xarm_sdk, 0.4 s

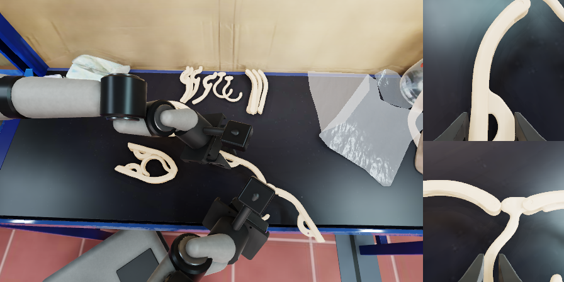R 469 -35 45, 72 28 -63, 35 -94 -2, 9. L 485 63 44, 36 -51 -78, -83 -56 -1, 29. Camera 365 -80 550, 21 36 -91, 83 -56 -3
right.set_servo_cartesian([469.2, -34.8, 45.3, -178.3, -50.7, 19.3])
right.set_gripper_position(86)
left.set_servo_cartesian([484.6, 62.9, 44.3, -179.1, -38.7, -56.6])
left.set_gripper_position(271)

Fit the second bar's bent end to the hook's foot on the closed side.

right.set_servo_cartesian([469.3, -35.3, 45.2, -178.2, -50.7, 19.4])
right.set_gripper_position(0)
left.set_servo_cartesian([486.2, 57.1, 44.9, -179.3, -38.7, -56.6])
left.set_gripper_position(0)
